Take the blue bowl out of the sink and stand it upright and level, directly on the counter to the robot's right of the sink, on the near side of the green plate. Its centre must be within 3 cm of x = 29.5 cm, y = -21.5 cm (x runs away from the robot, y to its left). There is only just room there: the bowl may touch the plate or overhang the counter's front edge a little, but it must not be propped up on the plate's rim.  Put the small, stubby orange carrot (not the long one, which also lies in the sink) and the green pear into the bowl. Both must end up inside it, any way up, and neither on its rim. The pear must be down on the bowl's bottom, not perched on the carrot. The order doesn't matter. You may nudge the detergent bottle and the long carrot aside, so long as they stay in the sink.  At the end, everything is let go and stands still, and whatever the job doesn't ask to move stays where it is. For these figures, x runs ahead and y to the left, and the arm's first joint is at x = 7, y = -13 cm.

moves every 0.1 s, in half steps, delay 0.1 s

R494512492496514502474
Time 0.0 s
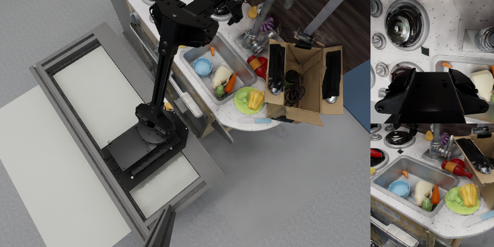C576 R539629373491596525441474577050

R493526477488530503475
R489534472486536502485
R485532474485534500500
R486532471486534502500
R487530473486532502500
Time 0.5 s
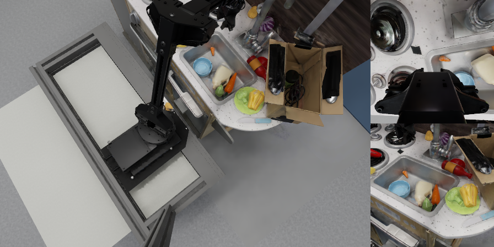C576 R536635369493598520465479591025

R489530472486534502500
R489532472487534499500
R485538469486534502500
R482542466484534502500
R483542468486532502500
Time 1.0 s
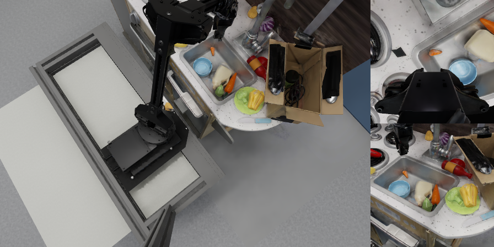C576 R532643362495599511499489599025

R484542467486532502500
R485542469486534502500
R488542470483534501500
R490536476483534501500
R491536478484532502500
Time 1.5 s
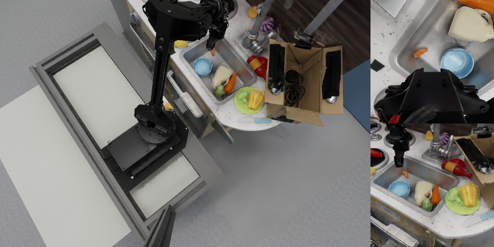C576 R528651357495600503529499596025

R493536479488520503500
R497538482492508501500
R499532483494504500500
R500528485495504498500
R501520487
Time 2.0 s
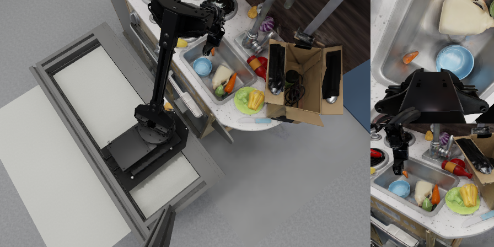C576 R527658355493600499539504592025

R501518487
R502518490
R502520488
R502522488
R502518488
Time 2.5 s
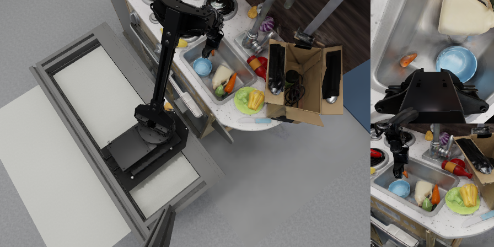C576 R526661355493600499539504592025

R502512488
R502506490
R504504490
R502504490
R504504490
R503504492
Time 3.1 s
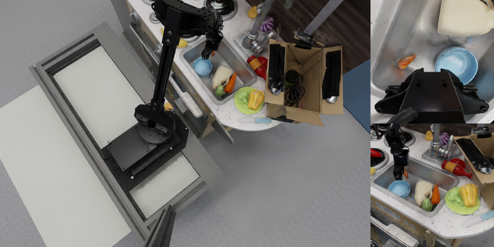C576 R526662355494600498539505592025

R502502495
R502502495
R501500497
hold
hold
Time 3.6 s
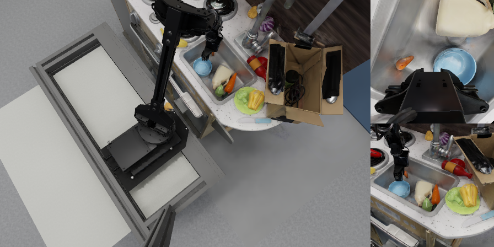C576 R526663354494600497539505592025

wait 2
R500506500
R502512499
R502516499
R502514499
R502512499
R500514500
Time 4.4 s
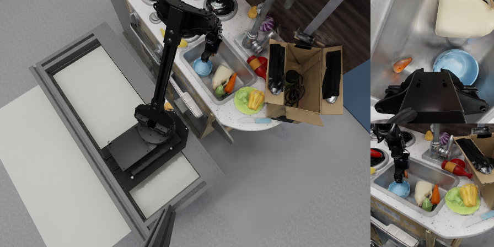C576 R526666354494600497539505592025

R498516501
R498512501
R498512501
R501512502
R501512502
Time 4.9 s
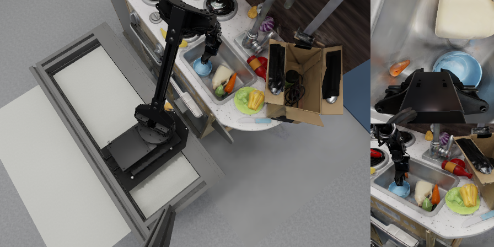C576 R526669353494600497539506592025

R501506502
hold
hold
hold
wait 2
R498500501500500500475
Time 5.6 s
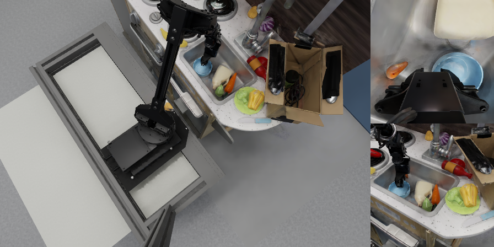C576 R526670353493600496539506592025

R500500500500500500475
R500500500500500500487
R500502500500500500495
R500502500500500500495
R500502500500500500495
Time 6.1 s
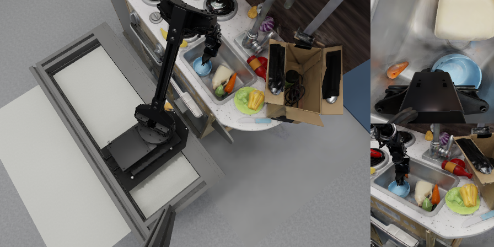C576 R526670353494600496539506592006

R502482499
R500464500
R505440487
R508424473
R511410454
R519402440
R516432461
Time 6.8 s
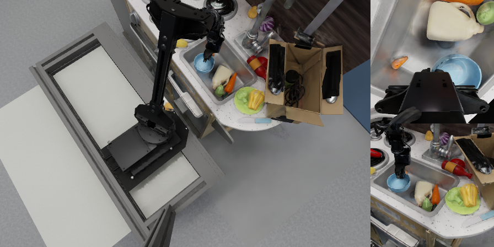C576 R527653347494600497538505592006

R509468485
R501492493
R500496494
R499498492
R499498492
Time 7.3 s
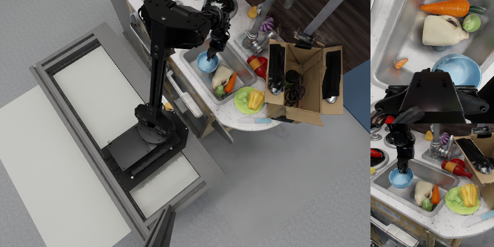C576 R529649345495600499539503592006

R500498496
hold
hold
hold
R506500478500496500495
R512498461500490500495
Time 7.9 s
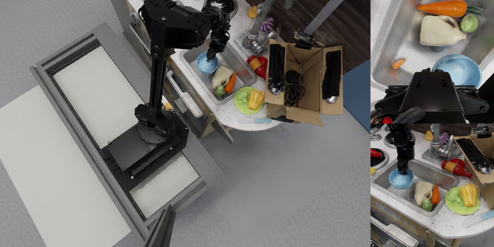C576 R529649344494600497537505593006

R521496441500488500495
R525494435504486498495
R521496452504494498495
R521496452503494497495
R524496443503486497495
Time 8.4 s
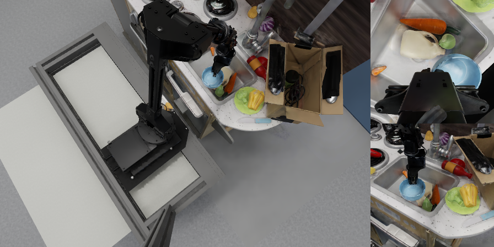C576 R532649331493600494526507596006

R526496433504488498495
R528496432504492498495
R528496430503490497495
R523496445503494497495
R522498448503496497495
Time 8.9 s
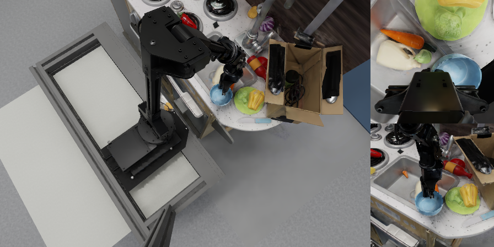C576 R538649315494600494512507599006

R521500450503494497495
R518500460501498497495
R516504470501494497495
R513510475503490497495
R512510476503492497495
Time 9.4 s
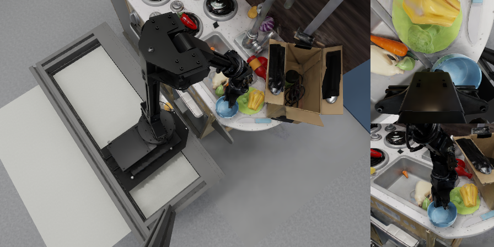C576 R542649305495600495502506600006

R509510479501494497495
R507506486
R504512494501498497495
R504516498501496497495
R502518499
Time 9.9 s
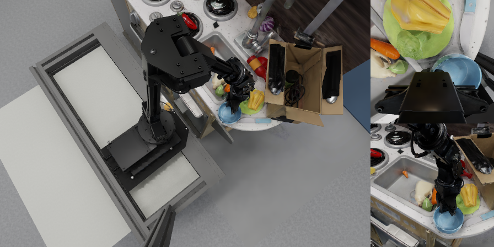C576 R543651302497600495499505600006

R503518501500496500495
R503514501
R503508503
R503506501
R503504503
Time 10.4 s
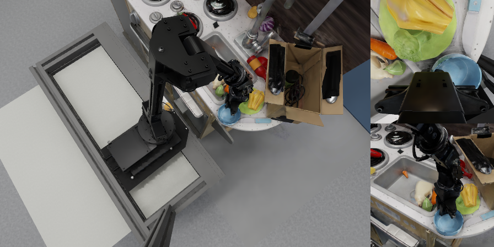C576 R543653302496600494497505600006

R503504503
R503506501
R503504501
R503502503
R503502503
R501502502
R503504501501500497522
R503504503501498497522
R497502499500500500516
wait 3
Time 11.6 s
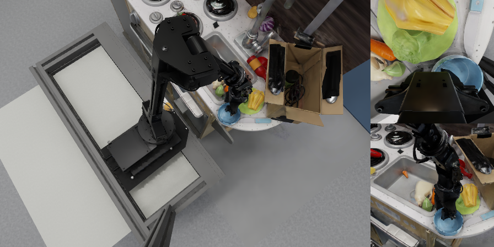C576 R543654302497600495496505600026

hold
R500476500
R501452502
R500434506511512495500
R503426514524522490500
R496446536531528492500
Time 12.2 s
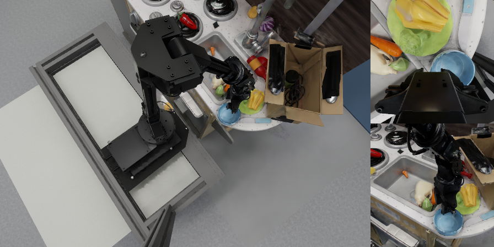C576 R543644303500600501502499600026

R490468554531528492500
R482494566528524495500
R479508576528522495500
R481510560521514498500
R481514558516512498500
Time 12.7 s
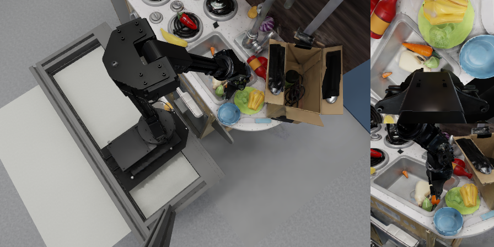C576 R540641315508597524522475594026

R481518569518516497500
R474524573519514499500
R473526572517516499500
R473526572517518499500
R473526572514518498500
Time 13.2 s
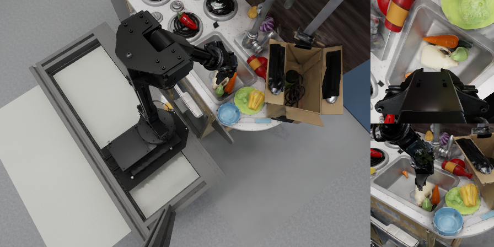C576 R537645330516592537536460584026

R471526572512516497500
R473526576512520497500
R472526574513520499500
R476526577510520498500
R477528575507520497500
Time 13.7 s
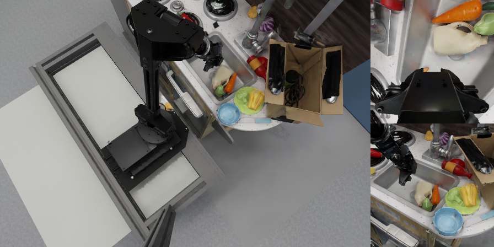C576 R531652346527586542553450569026

R478528567506518498500
R483520548504510498500
R491522536502514499500
R497526529502520499500
R496524528502518499500
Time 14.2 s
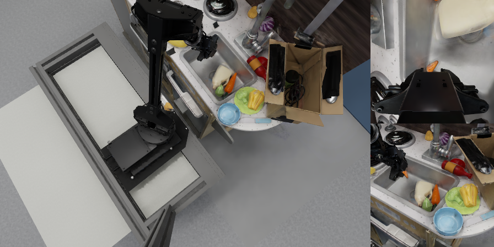C576 R529657356535585540560447560026

R497522523502516499500
R499514518502510499500
R499512513500512500500
R502512510500516500500
R502512510502514499500
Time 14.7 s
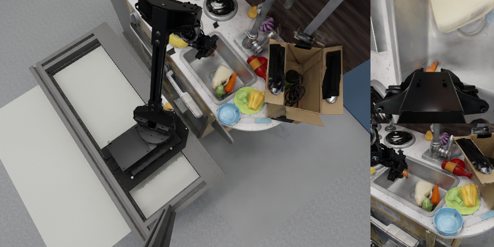C576 R530662359541584534567447552026

R500514511500514500500
R502514510500516500500
R499510509500510500500
R498504505
R498500505
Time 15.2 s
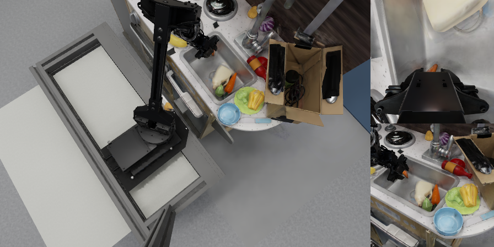C576 R530665359544585530571447546026

R498500505
R497498508
R499498507
hold
hold
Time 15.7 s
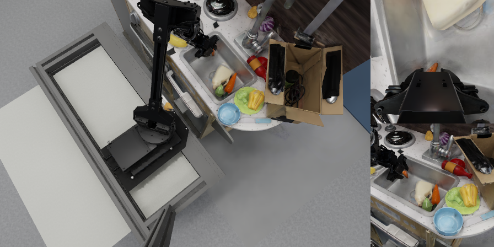C576 R530664360544584530571446545026

hold
R502504504500500500506
R505508507500500500506
R508512508
R507512506
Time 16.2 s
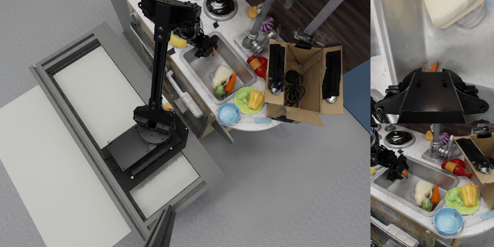C576 R530665361544584530571446545031

R508512503
R509512505
R509510507
R511510506
R509510505
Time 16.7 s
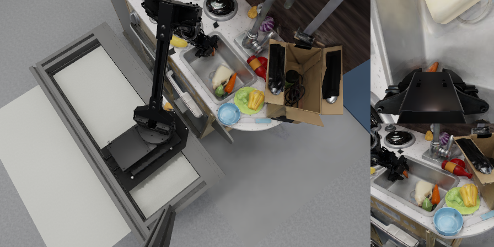C576 R531668363544584530571447545031

R509510505
R509512505
R507508506
R505504502
hold
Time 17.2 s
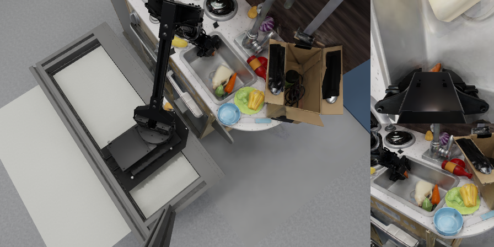C576 R532670364545584530572446544031

hold
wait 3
R503506503500498500489
R507510506500498500489
R506508504500500500494
R500506500
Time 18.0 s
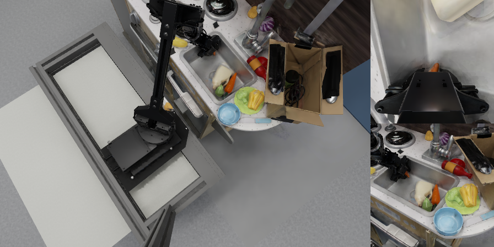C576 R533670364545584530571446545021

R500504500
R500500500
R500500500
R500500500
R497498499
R498496496
R499496498
R499496498500500500495
R499496498502500499495
R500496500502500499495
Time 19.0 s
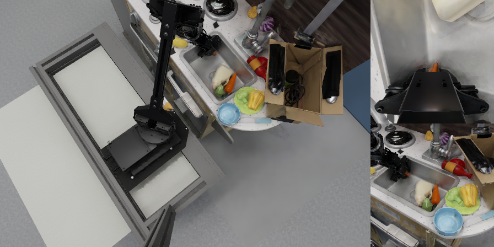C576 R533670365545584530571445545018

R500498500500500500495
R501496502500502500495
hold
R494494492501502502508
R492486486
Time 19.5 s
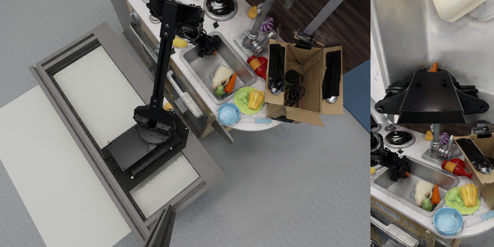C576 R533670364545584530570446546017

R492486480499498503500
R491490478496494506500
R490494480496494506500
R493494483498496505500
R497496486
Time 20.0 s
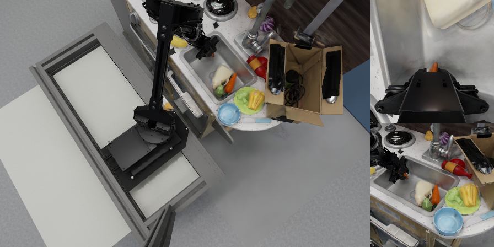C576 R531668361542586530570449549017

R499498487498498505500
R498500486497496508500
R499500481497496508500
R500500485498498505500
R501498491
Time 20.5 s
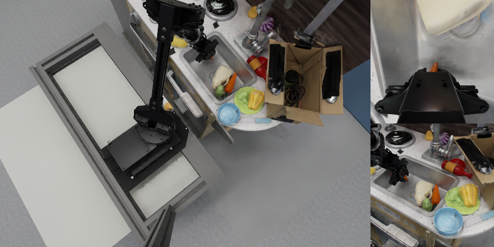C576 R530668357537588529570453553017

R502498495
R501498497
hold
hold
R501506497495498509500
R501512497491496515500
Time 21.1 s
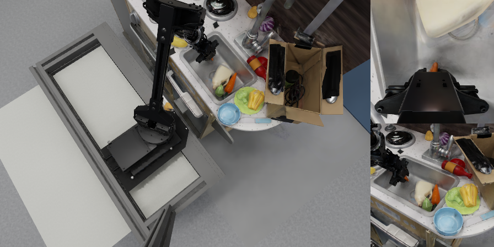C576 R529669356534590527571457556017

R504512498494498511500
R507510501
R503512503
R502510504
R502504504
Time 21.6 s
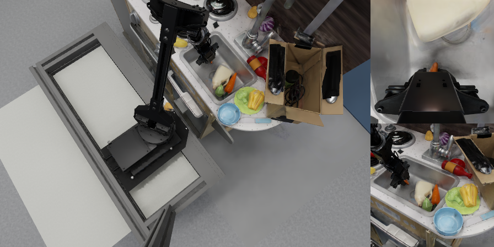C576 R529670355529593524573462557017

R502502504
R502502504
R501504502
R502502504
hold
hold
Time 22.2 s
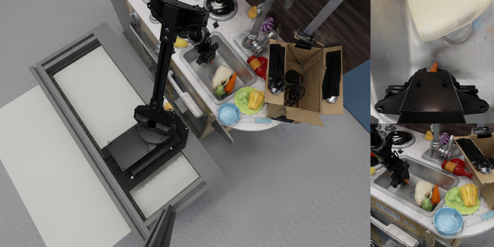C576 R530670355529592525573462557017

hold
hold
R500508500500500500514
R503514501500500500506
R503512501
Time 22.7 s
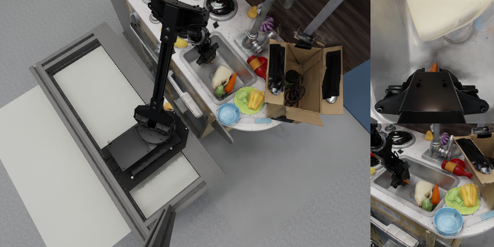C576 R530671356529592526573461557026

R499508498
R498506494
R498506496
R498508494
R498506494
R498506496
R500500500
R500500500
R498500496
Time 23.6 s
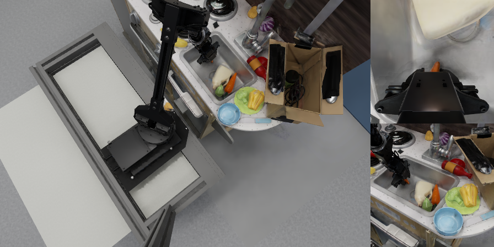C576 R530671357529592526572461558024

hold
hold
R500500500500502500495
R500498500502502499495
R500500500500500500495
R498498501500498500495
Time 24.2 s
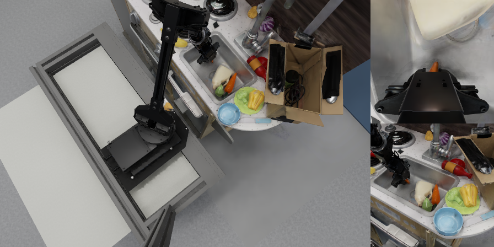C576 R530671357529592526572461557018

R500498500502500499495
R501498502502500499495
R501498502500498500495
R501496502500500500508
R498480501509486501500
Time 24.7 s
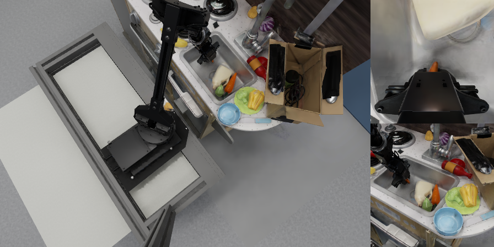C576 R530671357529592526572461557017

R497464499517472499500
R502446488516464502500
R507430484515462505500
R508434484510470504500
R513450475499482503500
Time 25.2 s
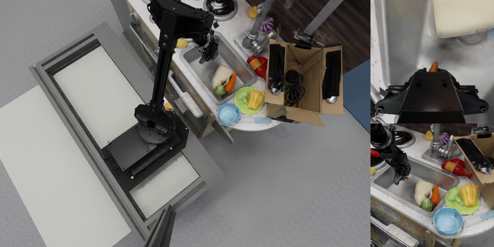C576 R530662356515589544555456571017

R513446464489476505500
R515442446479470507500
R524438432474472504500
R523448441473478503500
R518456454473478503500
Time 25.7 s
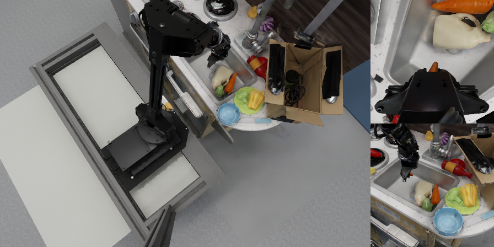C576 R531652344500596529540474588017

R512472478486486502500
R511484500
R508492503
R503494503
R503492503
R503492503
R503494503
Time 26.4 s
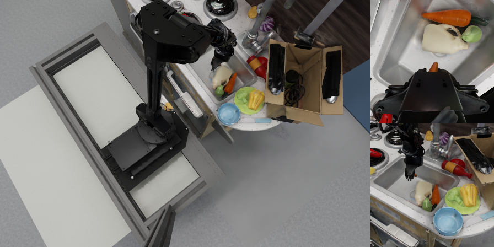C576 R532649340496598519534484593017

hold
hold
hold
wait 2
R503498477493488503500
R505498455483478507500
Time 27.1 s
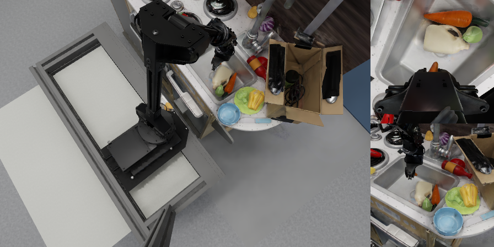C576 R532648339494598517530485594017

R511494443480474508500
R512494441480472508500
R514492440480472508500
R513494438479472511500
R513494438479472511500
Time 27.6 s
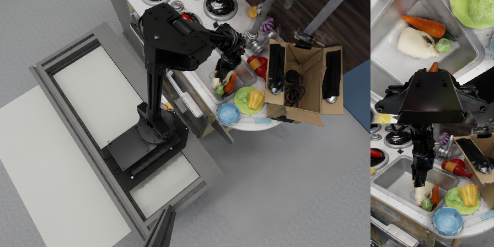C576 R534647326485599497506504600017

R512494439478472509500
R512494439478472509500
R510496440479472511500
R511496437479472511500
R511496437479472511500
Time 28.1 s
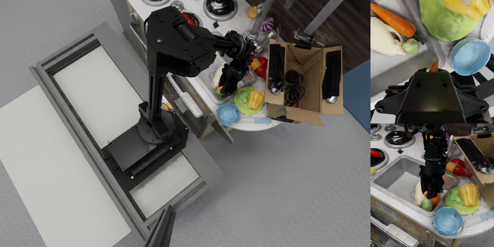C576 R538644310481594471475524594017

R509496433479472511500
R508500430479474511500
R503502455488486507500
R499508461486484508500
R501510456480476510500
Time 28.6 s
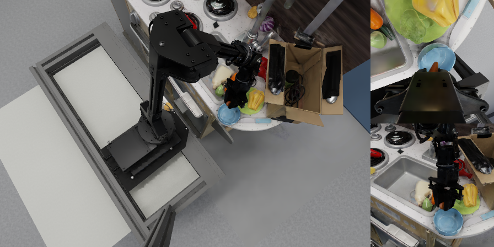C576 R542643298486588455455535582017

R497510467485484511500
R493520479490492508500
R496528484492492506500
R496530484493492505500
R498524490497494503500
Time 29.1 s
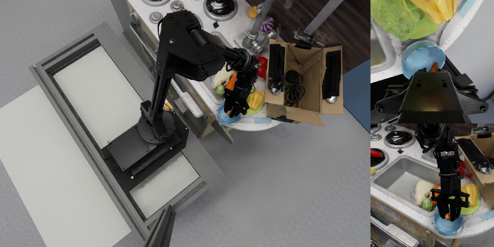C576 R542646292486582445445540573017

R498520494
R497522497
R497522499
R495522498
R495522498
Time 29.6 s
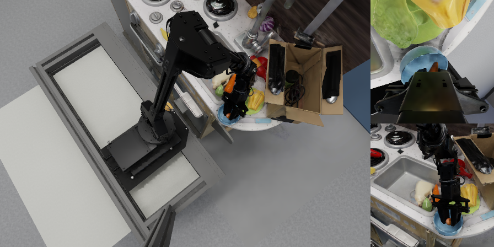C576 R542650292487581443444541572017

R496516500
R496510500
R497506499
R497506499
R496506500
R496506500
